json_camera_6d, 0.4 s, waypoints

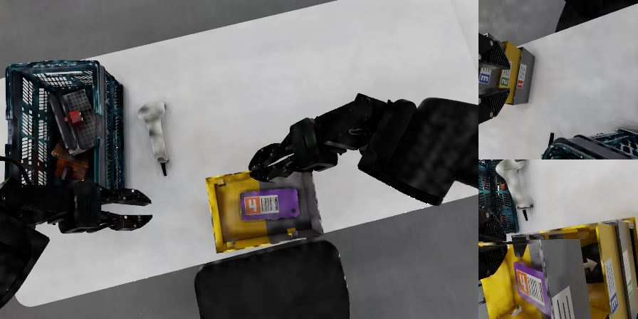R 37 20 642, -66 33 67, 16 94 -31, 3. L -197 104 674, 60 15 79, -16 -94 31, 23. Camera 853, -1 -12 -99
{"right": {"position": [0.037, 0.020, 0.642], "rotation": [0.733, 0.097, 0.673, 0.158, 0.938, -0.307], "gripper": 0.003}, "left": {"position": [-0.197, 0.104, 0.674], "rotation": [-0.785, 0.310, 0.537, -0.161, -0.938, 0.305], "gripper": 0.023}}

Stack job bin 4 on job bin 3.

{"right": {"position": [0.036, 0.019, 0.646], "rotation": [0.730, 0.096, 0.677, 0.157, 0.940, -0.302], "gripper": 0.000}, "left": {"position": [-0.197, 0.104, 0.674], "rotation": [-0.785, 0.310, 0.536, -0.162, -0.938, 0.305], "gripper": 0.023}}
